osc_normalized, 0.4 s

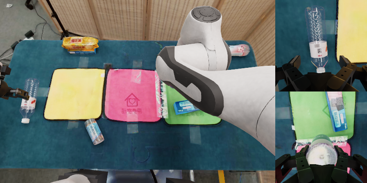R 490 -135 199, -1 -1 -100, -100 -2 1, 53. L 360 553 123, 5 0 -100, 5 -100 1, 85. Camera 154 0 849, 36 4 -93, 9 -100 0

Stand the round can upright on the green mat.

[0.127, -0.249, -0.027, 0.000, 0.000, 0.000, 0.71, 0.000, 0.000, 0.000, 0.000, 0.000, 0.000, -1.00]
